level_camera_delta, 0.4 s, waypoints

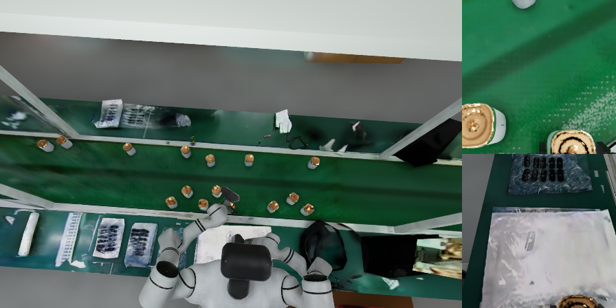R 45 1308 74, -42 91 2, 3 0 100, 49. L 21 1322 278, 20 94 28, 82 0 -58, 64. Camera 1385, 2 91 41, 100 -2 0

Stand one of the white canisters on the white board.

R500500500500500500491 L500500500500500500498
